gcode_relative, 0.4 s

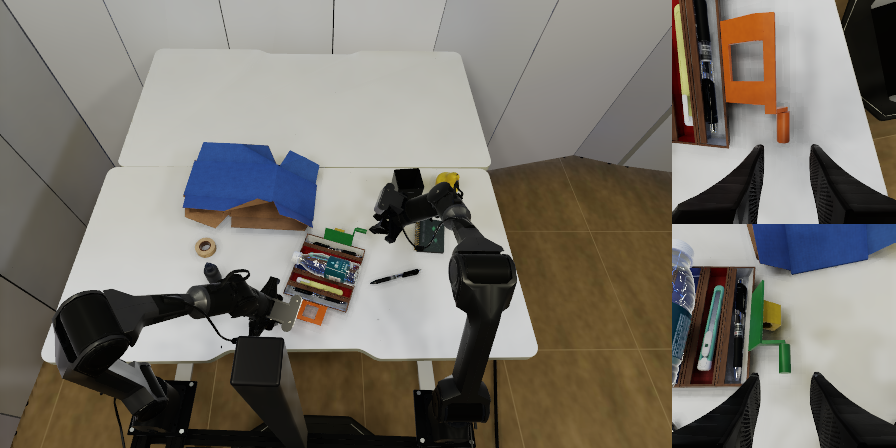R 442 -157 103, 18 61 -77, 96 -27 1, 33. L 197 81 64, 20 -22 -96, -93 26 -25, 31. Camera -144 -48 997, 54 0 -84, 4 -100 3

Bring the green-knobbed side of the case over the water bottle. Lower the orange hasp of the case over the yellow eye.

T1 G91 G1 X-0.1 Y0.1 Z0.5 A0.0 B0.0 C0.0 S31.5
T2 G91 G1 X0.0 Y0.0 Z0.0 A0.0 B0.0 C0.0 S31.8
